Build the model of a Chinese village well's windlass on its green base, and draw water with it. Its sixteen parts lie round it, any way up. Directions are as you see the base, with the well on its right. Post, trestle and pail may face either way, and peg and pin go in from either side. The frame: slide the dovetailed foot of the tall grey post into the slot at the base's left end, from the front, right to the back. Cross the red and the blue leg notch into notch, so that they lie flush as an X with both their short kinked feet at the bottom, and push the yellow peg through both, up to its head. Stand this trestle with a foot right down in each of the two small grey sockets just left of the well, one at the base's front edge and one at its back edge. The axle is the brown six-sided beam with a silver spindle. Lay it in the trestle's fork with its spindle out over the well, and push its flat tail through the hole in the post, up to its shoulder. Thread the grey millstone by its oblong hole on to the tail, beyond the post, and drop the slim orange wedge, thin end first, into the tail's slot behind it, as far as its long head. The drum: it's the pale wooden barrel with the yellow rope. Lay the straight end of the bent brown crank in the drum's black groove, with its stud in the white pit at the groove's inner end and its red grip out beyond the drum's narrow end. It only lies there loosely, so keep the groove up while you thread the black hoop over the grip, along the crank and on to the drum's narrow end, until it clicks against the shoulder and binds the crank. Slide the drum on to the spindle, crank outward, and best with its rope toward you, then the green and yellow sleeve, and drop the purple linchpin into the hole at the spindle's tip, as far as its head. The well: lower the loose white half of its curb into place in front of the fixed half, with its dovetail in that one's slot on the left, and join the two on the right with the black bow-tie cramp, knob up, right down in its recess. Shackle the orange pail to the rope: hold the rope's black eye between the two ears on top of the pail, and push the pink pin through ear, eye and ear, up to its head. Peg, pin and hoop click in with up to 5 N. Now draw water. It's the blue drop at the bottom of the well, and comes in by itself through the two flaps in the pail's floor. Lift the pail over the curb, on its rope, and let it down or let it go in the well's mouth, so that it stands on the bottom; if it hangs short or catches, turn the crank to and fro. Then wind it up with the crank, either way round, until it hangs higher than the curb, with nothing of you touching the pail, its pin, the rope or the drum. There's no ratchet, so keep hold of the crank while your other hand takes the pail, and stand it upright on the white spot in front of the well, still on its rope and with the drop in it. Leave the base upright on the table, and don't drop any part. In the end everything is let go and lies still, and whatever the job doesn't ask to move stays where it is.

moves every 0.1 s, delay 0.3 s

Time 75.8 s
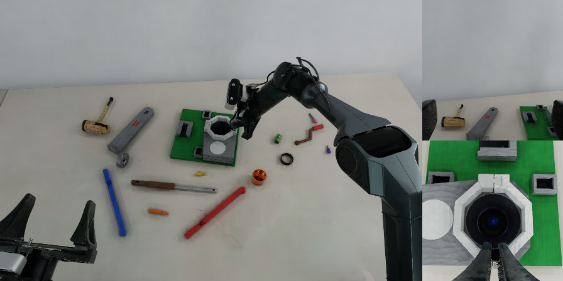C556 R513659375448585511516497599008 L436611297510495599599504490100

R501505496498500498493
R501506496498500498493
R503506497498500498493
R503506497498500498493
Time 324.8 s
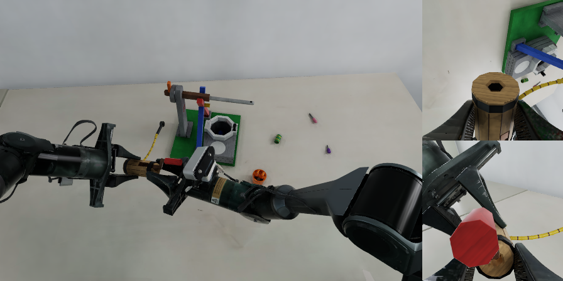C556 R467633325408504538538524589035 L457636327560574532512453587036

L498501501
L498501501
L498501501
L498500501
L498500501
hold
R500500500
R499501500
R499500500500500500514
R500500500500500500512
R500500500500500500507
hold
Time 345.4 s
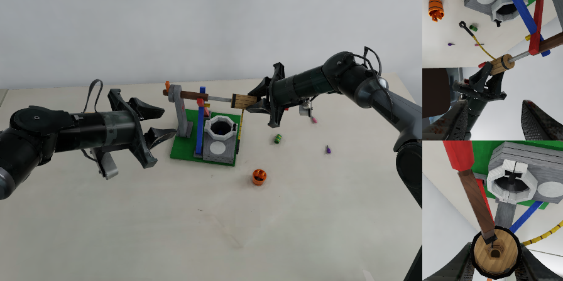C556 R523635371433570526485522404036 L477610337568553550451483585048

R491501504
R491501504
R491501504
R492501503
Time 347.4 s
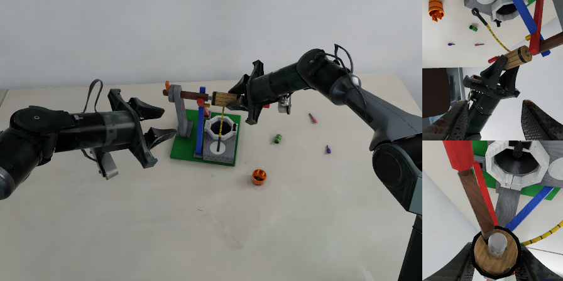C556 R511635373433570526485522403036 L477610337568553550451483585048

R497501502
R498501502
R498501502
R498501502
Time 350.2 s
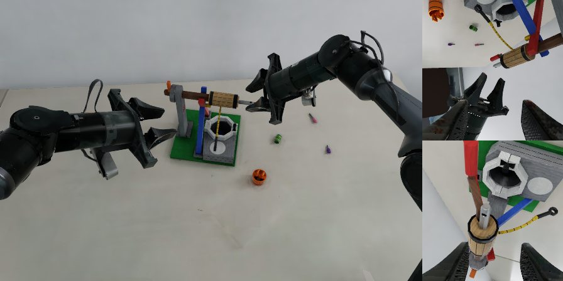C556 R523628366444579524499529404047 L477610337568553550451483585048

R526535487505485478500
R525537491505484479500
R525537492505484479500
R518526495504488485500
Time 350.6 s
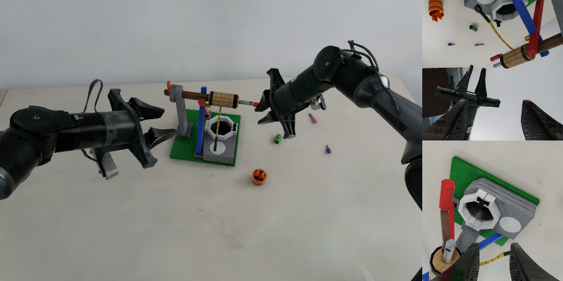C556 R531637360460589520521531407028 L477610337568553550451483585048

R518529494503487485500
R519534494502485484500
R521538493502482482500
R522539493502480481500
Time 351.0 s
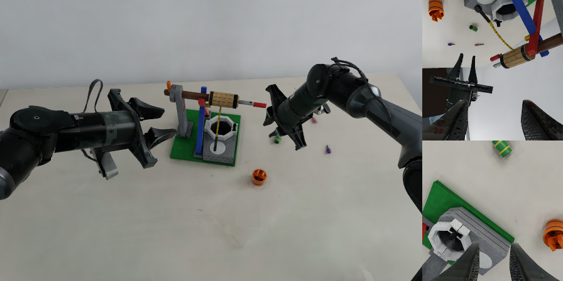C556 R538647359475594521539530413028 L477610337568553550451483585048

R521536495502479481500
R520533497502479482500
R518529504501479482500
R516527510501479482500
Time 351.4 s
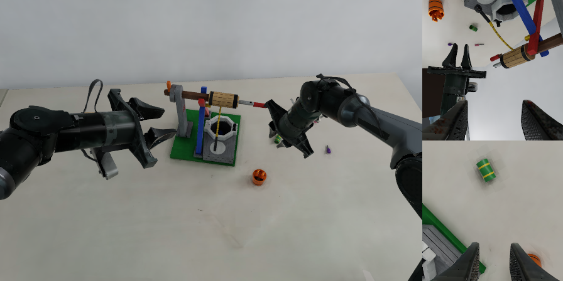C556 R544658357488597520559523422028 L477610337568553550451483585048

R512520517501481483500
R507512522502483486500
R504507522501486488500
R503504512500490491500
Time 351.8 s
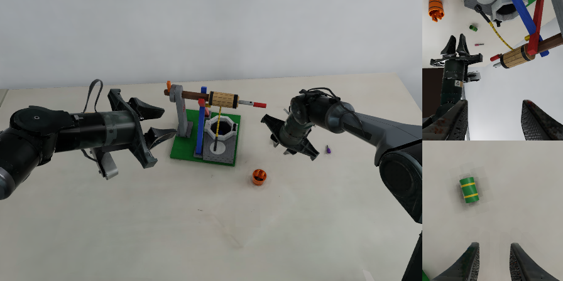C556 R549667359502598520577511437028 L477610337568553550451483585048

R502502508499493493500
R501500507499494495500
R500500508499495495500
R500500507499495495500
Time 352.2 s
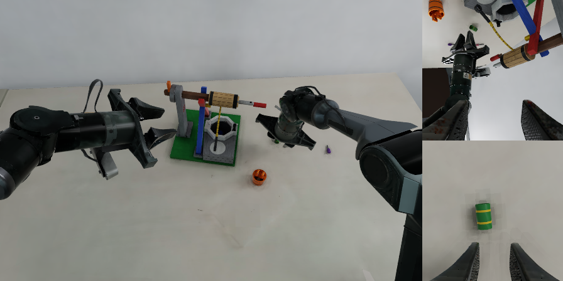C556 R550670366509597524585505448028 L477610337568553550451483585048

R500500507499495495500
R500500506499495496500
R501500506499495496500
R501500503499496497500
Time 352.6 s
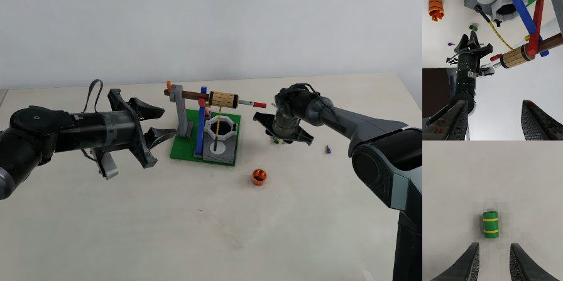C556 R549670369511596524587502451028 L477610337568553550451483585048

R502500501499497497500
R502500499499498497500
R502500498499498497500
R502500498499498498500
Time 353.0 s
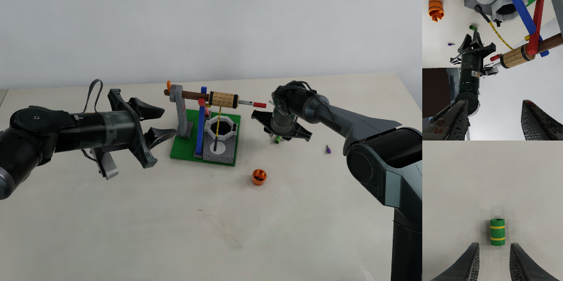C556 R549670371512596524588501453028 L477610337568553550451483585048

R502500498
R502501499
hold
hold
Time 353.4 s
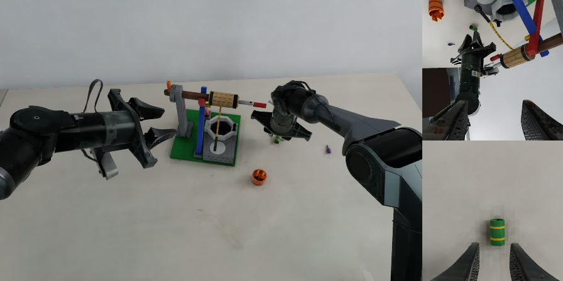C556 R549670371513596524589500454028 L477610337568553550451483585048

hold
hold
hold
R501506500
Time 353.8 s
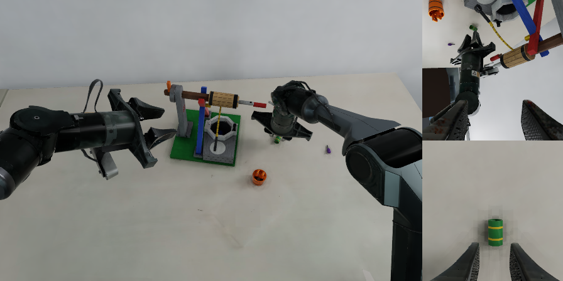C556 R549670371514596524589499455028 L477610337568553550451483585048

R501511500500499500500
R501514500
R501512501
R502510501
R502509502
R502510503
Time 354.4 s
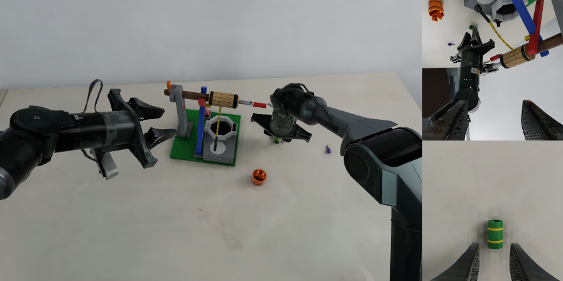C556 R549672371514596524590498456028 L477610337568553550451483585048

R502511503
R502510503
R502507502
R502503502
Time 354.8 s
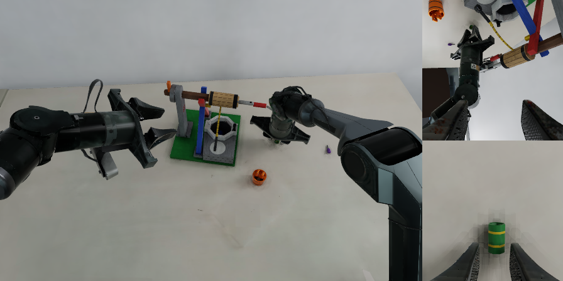C556 R549675371514596524590498456028 L477610337568553550451483585048

R502502502
R502501502
R502501501
R502501501
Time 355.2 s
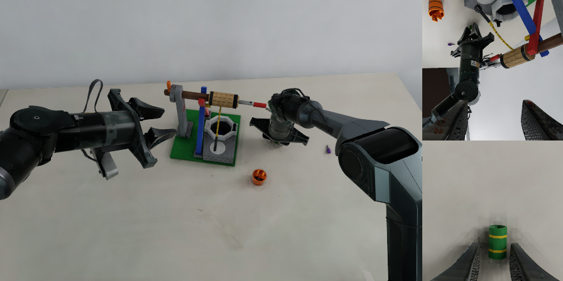C556 R549677372514596524590498457028 L477610337568553550451483585048

R502501501
hold
hold
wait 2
R500500500500500500478
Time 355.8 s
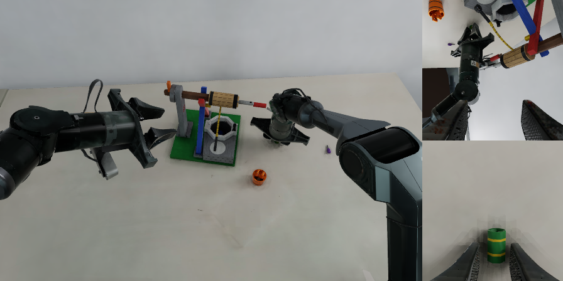C556 R549677372513596524590498456028 L477610337568553550451483585048

R500500500501500500478
R500500500501500500492
R500500500500500500494
R500500500500500500494
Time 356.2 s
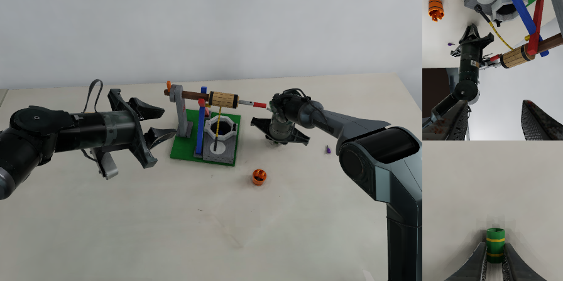C556 R550677372513596524590498456015 L477610337568553550451483585048

R500500500500500500494
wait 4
R502492496501497499490
R503484492501495498490
R506479483503489497490
R506476479505482496490
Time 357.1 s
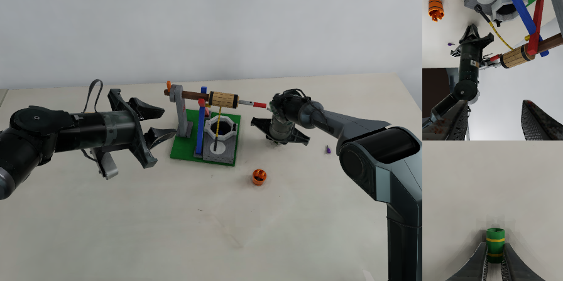C556 R550677372513596525590499457014 L477610337568553550451483585048

R504475481506478494490
R500475487507476494490
R495474492507476493490
R492473495507475493490
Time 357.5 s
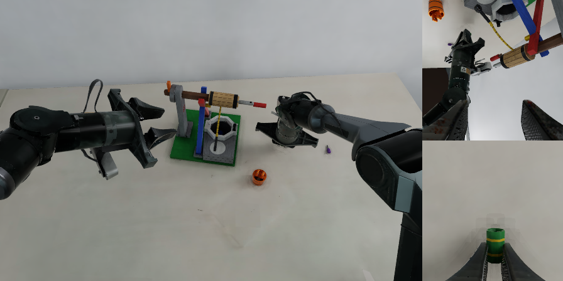C556 R553672366514595528594496467014 L477610337568553550451483585048

R491473497507475493490
R491473497507475493490
R491473497507476492490
R490474497507476491490
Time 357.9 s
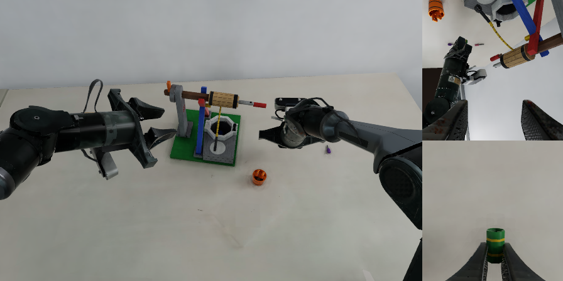C556 R553665362512592537599491491014 L477610337568553550451483585048

R490474497507476491490
R490474497507476491490
R490475497507477491490
R490475498507477491490
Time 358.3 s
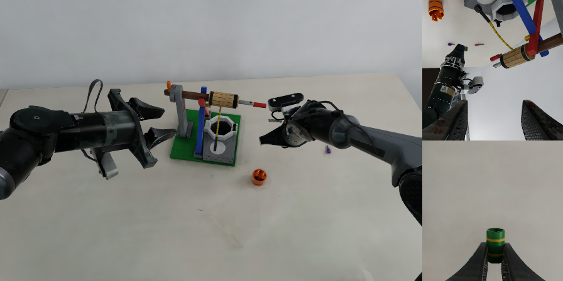C556 R551657361509589546597482516014 L477610337568553550451483585048

R489477499507477491490
R489478501508476490490
R489479503508477490490
R489479504508477490490
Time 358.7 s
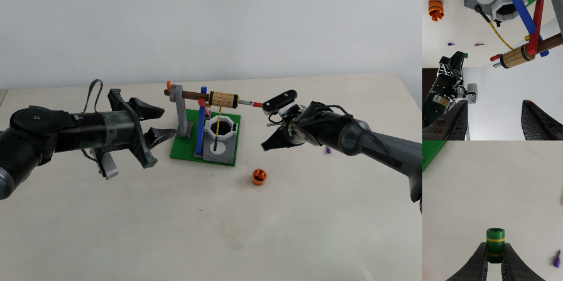C556 R548649359504584554587470540014 L477610337568553550451483585048

R489480506508477490490
R490481508508478489490
R490482511509478489490
R490483512509478489490
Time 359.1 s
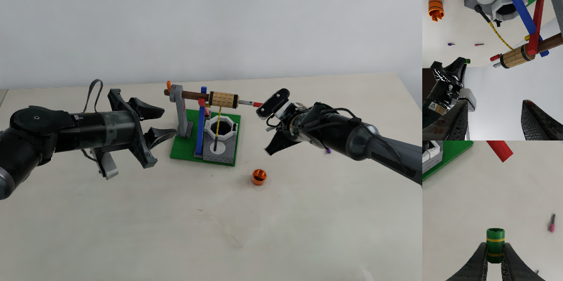C556 R546644360498580560571458557014 L477610337568553550451483585048

R489482514509478489490
R488482515509478488490
R489481517510479488490
R489481518511480489490
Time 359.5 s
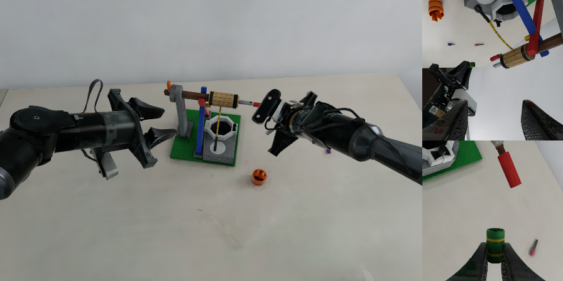C556 R543641363493576564552448567014 L477610337568553550451483585048

R486485517510482489490
R485489516509484490490
R486492513507488493490
R487494510505492496490
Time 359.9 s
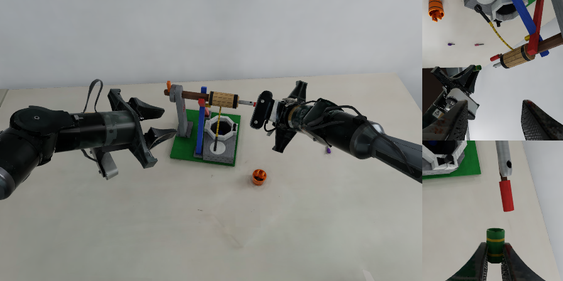C556 R539637367487571570526435571014 L477610337568553550451483585048

R486494507503495498490
R485495506502496499490
R485495506502497500490
R487496506502497500490
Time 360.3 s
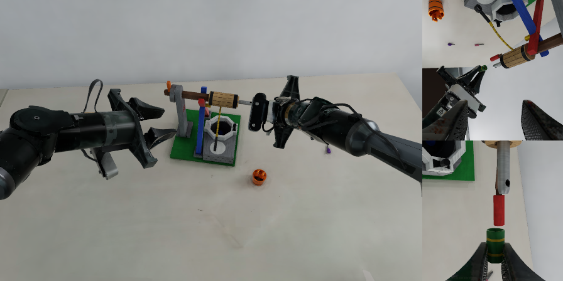C556 R537636369485568571515430570014 L477610337568553550451483585048

R488497505
R491496504
R493495503
R495495503
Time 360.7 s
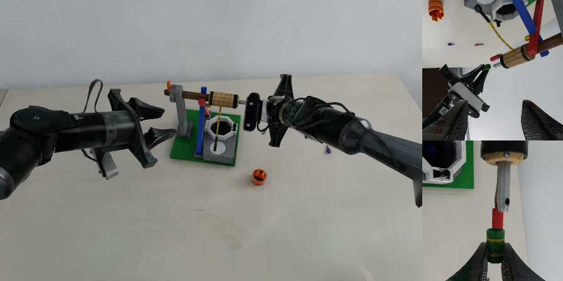C556 R534636370483568572512429570014 L477610337568553550451483585048

R495495503
R495495503
R495495503
R496497502
R498499501
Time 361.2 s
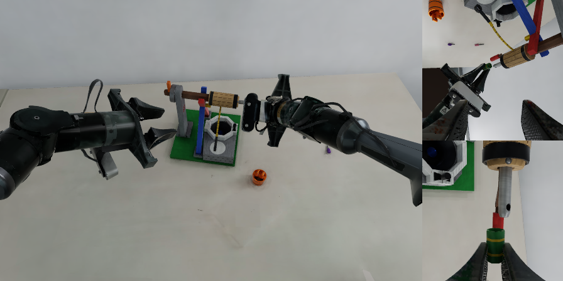C556 R533636371483568572511429570014 L477610337568553550451483585048

hold
hold
hold
hold
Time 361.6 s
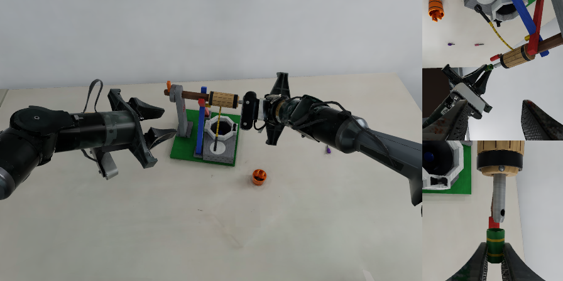C556 R532635371482567572512429569014 L477610337568553550451483585048

R499498501500500499490
R498498502
R499498501
hold
R502502499
R502502499
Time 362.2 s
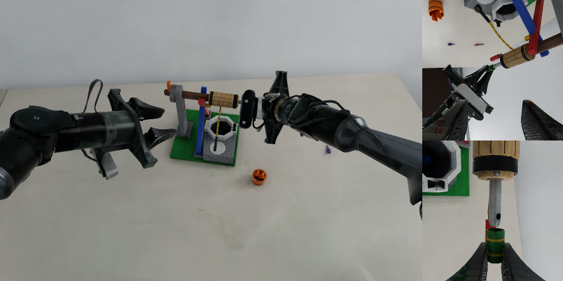C556 R531634372482566573512428568014 L477610337568553550451483585048

R502502499
R502501499
hold
hold
hold
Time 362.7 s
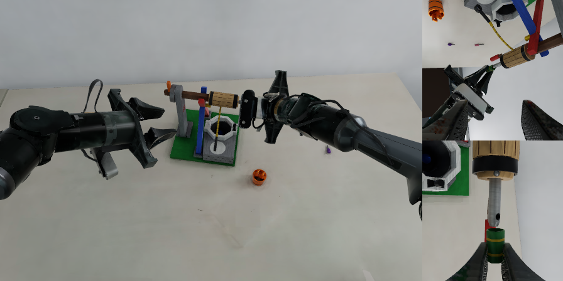C556 R531634372483567573511428569014 L477610337568553550451483585048

hold
R499500500
R498501500500501499490
R497500500
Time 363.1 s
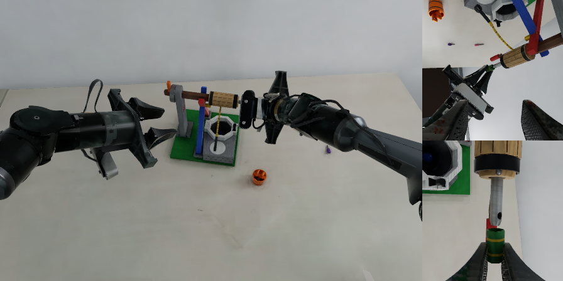C556 R531635372483567572511428569014 L477610337568553550451483585048

R496500501
R496500501
R495500501
R493500501
R492500502
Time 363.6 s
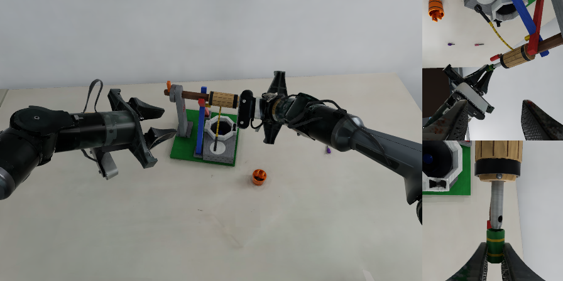C556 R531635372484567572511429569014 L477610337568553550451483585048

R493500502
R493500502
R492500501
R493500501
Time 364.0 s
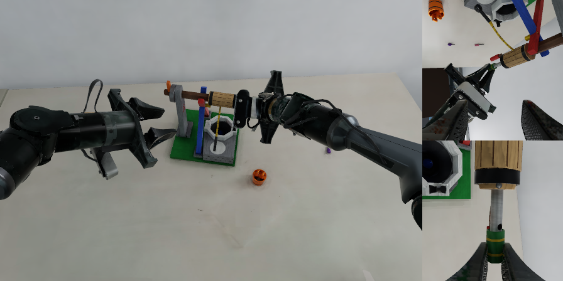C556 R529635372484567572511429569014 L477610337568553550451483585048

R493500501
R492500502
R493500502
R493500502
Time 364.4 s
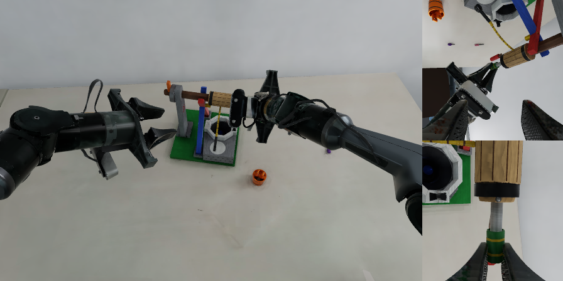C556 R526635372484567572511429569014 L477610337568553550451483585048

R492500502
R493500501
R493500501
R492500501
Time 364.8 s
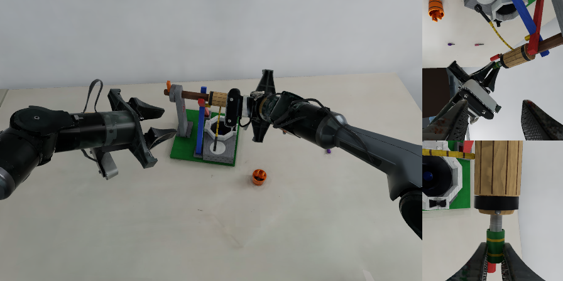C556 R524635373484567572511429569014 L477610337568553550451483585048

R492500501
R493500501
R493500500
R500500500500500500490
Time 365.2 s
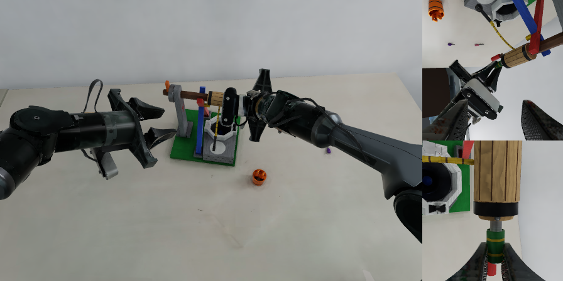C556 R523635373485568572512429569014 L477610337568553550451483585048

hold
hold
hold
R497500500
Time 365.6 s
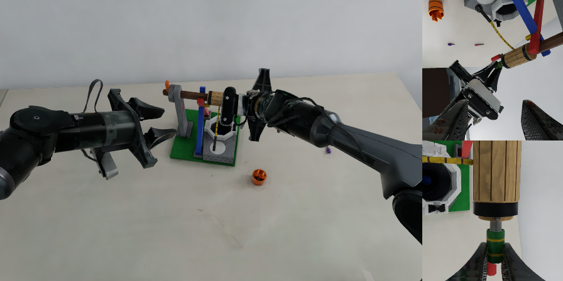C556 R523634373485568572512429569014 L477610337568553550451483585048

R495499501501498500490
R494500501
R493500501
R491500501
R489499502
R490499501
R490499501
R489500500
R489499500
R490499500
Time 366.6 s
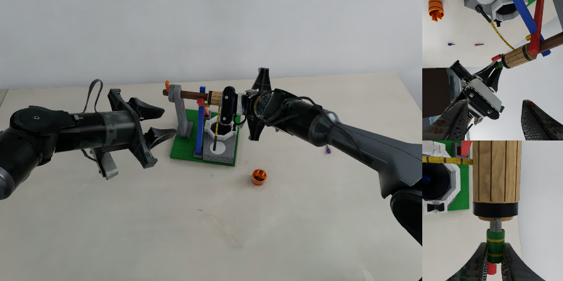C556 R523634374487568572511429569014 L477610337568553550451483585048

R490500500
R490500500
R490499500
R500500500500500500490
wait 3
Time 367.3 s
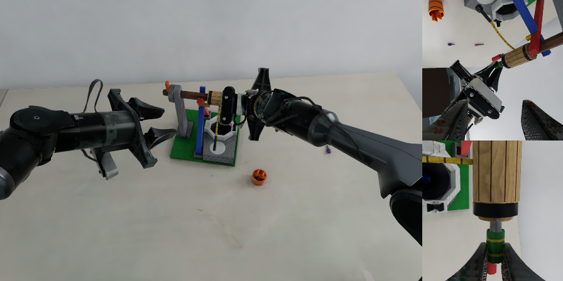C556 R523634374487568572511429569014 L477610337568553550451483585048

R499500500500499501490
R500499500501497501490
R498499500497497501490
R497499500494497502490
R499499500491499503490
R501499500490500502490
R501499500495500501490
R499498499500500500490
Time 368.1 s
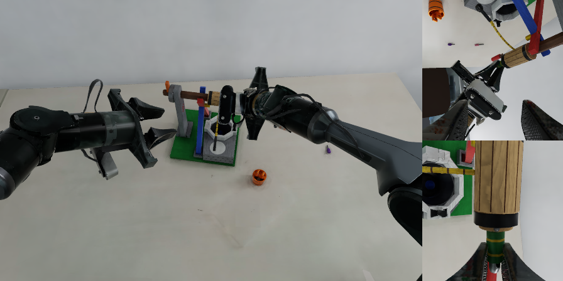C556 R520635374483571568510432573014 L477610337568553550451483585048

R499498500505500499490
R498499499508501499490
R497498499510500499490
R497499499511500499490
